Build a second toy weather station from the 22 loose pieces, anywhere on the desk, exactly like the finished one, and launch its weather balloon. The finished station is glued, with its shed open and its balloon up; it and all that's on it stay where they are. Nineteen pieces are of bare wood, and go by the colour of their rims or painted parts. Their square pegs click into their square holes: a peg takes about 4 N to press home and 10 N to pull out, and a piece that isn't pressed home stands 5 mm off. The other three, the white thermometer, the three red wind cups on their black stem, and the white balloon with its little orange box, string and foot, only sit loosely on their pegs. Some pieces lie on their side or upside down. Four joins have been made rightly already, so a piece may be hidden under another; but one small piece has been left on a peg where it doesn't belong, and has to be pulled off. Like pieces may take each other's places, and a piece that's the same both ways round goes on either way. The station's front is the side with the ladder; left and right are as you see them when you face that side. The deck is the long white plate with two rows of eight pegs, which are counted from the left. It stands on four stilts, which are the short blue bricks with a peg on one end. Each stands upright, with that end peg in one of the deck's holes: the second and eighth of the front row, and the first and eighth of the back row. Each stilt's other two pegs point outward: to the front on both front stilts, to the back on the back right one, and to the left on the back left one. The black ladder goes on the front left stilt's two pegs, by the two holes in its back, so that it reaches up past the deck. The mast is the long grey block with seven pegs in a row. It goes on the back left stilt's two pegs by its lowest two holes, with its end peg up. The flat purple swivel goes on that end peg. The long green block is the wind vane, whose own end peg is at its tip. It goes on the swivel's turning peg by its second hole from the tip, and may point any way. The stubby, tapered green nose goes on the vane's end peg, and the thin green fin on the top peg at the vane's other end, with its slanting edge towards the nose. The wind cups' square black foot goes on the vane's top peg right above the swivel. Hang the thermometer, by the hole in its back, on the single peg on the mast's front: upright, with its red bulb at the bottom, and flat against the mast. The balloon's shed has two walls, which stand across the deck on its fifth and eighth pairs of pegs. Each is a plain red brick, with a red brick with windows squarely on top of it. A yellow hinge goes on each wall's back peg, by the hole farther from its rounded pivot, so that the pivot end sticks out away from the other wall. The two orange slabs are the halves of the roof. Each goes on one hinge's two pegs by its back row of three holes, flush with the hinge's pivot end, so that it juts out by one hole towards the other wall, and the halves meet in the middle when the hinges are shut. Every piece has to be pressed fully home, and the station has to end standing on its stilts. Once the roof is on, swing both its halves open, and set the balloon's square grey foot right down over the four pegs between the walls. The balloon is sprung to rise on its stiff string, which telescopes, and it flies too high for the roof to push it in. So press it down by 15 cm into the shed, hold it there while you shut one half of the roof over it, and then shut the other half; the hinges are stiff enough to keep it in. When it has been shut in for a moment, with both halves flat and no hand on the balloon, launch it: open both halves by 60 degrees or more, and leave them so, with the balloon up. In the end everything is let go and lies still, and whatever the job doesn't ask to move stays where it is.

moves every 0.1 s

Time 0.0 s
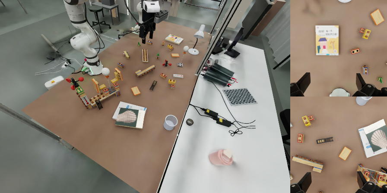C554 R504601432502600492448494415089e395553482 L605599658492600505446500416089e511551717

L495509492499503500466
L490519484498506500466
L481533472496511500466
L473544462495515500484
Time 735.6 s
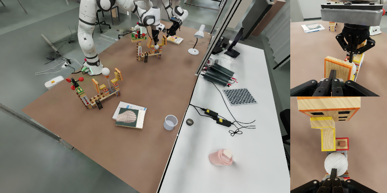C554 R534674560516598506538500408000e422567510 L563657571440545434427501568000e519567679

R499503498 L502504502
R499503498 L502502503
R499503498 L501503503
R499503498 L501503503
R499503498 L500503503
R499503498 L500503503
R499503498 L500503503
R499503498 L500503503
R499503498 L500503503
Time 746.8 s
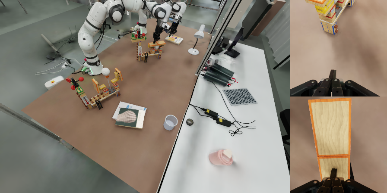C554 R529668557477597491538500407000e438584515 L581677616465583457426504568000e517557698

R500512509 L504499497
R500512509 L502499498
R500512509
R500511509
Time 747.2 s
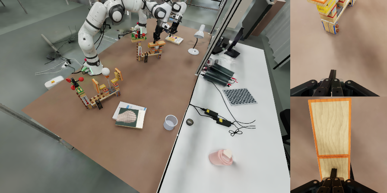C554 R529668557477597491538500407000e438584515 L582677616465583457426504568000e517557698

R500503509
R500495509
R500488509
R500481508
R499482507
R499486507
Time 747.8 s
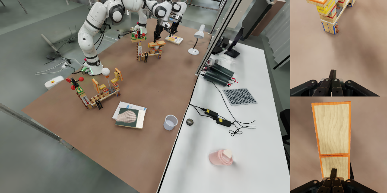C554 R530665558477597491538500407000e439585515 L582677615465583457427504568000e517557697

R498491506
R497494506
R497495506
R497495506
R497494506
R497494506
R497494506
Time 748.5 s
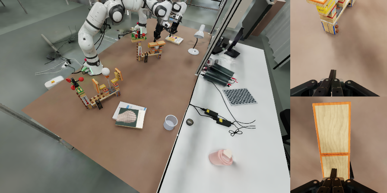C554 R529664558477597491538500407000e439585515 L582677616465583457427504568000e517557697

R498495506
R498496506
R498497505
R499497505
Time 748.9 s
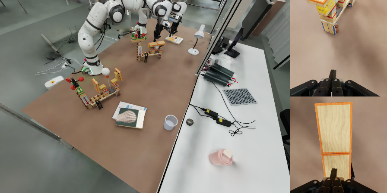C554 R529664559476597491538500407000e439585515 L582677616465583457427504568000e517557697

R499498503
R499498503
R499498502
R499498502
R499498502
R499498502
R499498502
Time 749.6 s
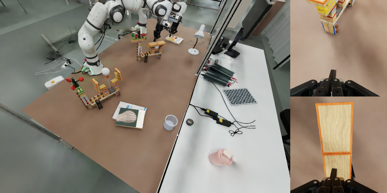C554 R529664559476597490538500407000e439586516 L582677616465583457427504568000e517557697

R499499502
hold
hold
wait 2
R502489501
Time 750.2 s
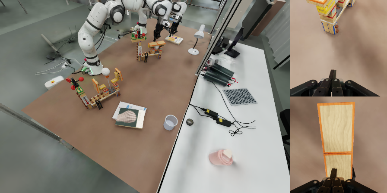C554 R529663560476597490538500407000e439586516 L582677616465583457427504568000e517557697

R504479501
R506472501503498500500
R508470500506496500500
R508480495515490500500
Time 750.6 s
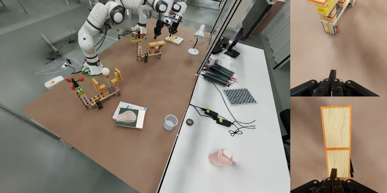C554 R530655559477597491539501408000e440587515 L582677615465583457427504568000e517557697

R508490490522486501500
R507497485529482501500
R504498481533481500500
R500499481534480498500
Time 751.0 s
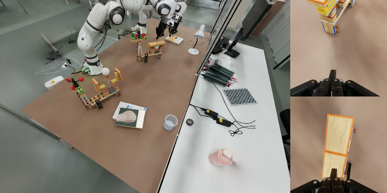C554 R536655555476596512554524420000e441585507 L582677615465583457427504568000e517557697

R496498484534480497500
R493501488533481495500
R492504492533481493500
R492508495533482491500
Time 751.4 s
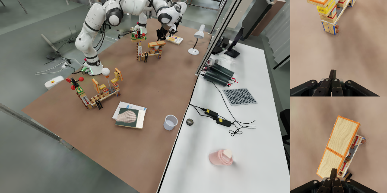C554 R537656550474589538570545444000e441582496 L582677615465583457427504568000e517557697

R492510496533483490500
R492512497533484488500
R493513498533485487500
R495515499533487485500
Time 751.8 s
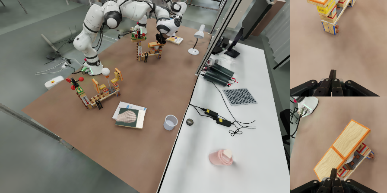C554 R536660547473575560582550474000e441582487 L582677615465583457426504568000e517557697

R497517501534488485500
R499519501534490483500
R501520502534491483500
R502519502534492482500
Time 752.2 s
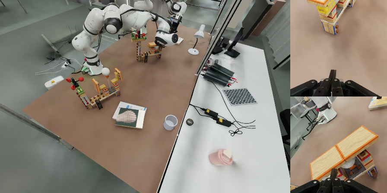C554 R536667546474556578591541501000e443586478 L582677615465583457426504568000e517557697

R502518502534493481500
R503516502534495480500
R503515501533497480500
R502511501531498482500e509534475
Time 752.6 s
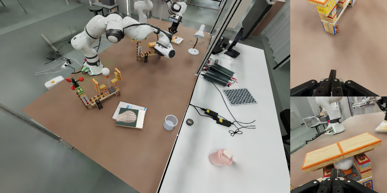C554 R536674545476534591596520518000e447596469 L582677615465583457426504568000e517557697

R502508501528499484500e508534479
R503504506523500487500
R504500512518501489500
R504495512513502493500
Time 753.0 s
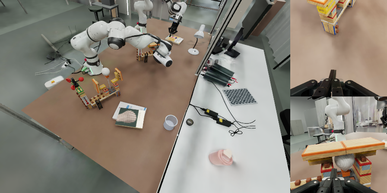C554 R536679546477518596597505523000e450605465 L582677615465583457426504568000e517557697

R503492509508502495500
R503490504505502497500
R503490502504502498500
R503491501504502498500
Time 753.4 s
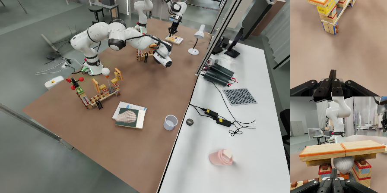C554 R536678547477516596597502523000e450607465 L582677615465583457426504568000e517557697

R502492501504502499500
R501493501504502499500
R501494501504502499500
R501494501504502499500
R501494501504502499500
R501494501504502499500
R502494501504503499500
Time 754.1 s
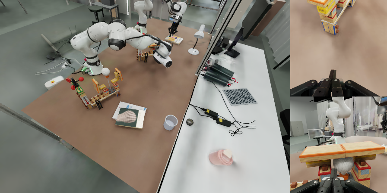C554 R536678547477515596597501523000e450607465 L582677615465583457426504568000e517557697

R501495501503502499500
R500497501
R499498501
R499498502
R499498502
R499498502
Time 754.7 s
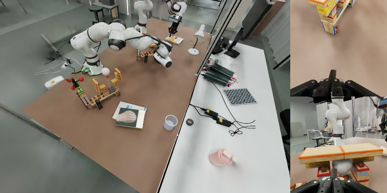C554 R537677548478514596597500522000e450607464 L582677615465583457426504568000e517557697

R499499501
hold
hold
hold
hold
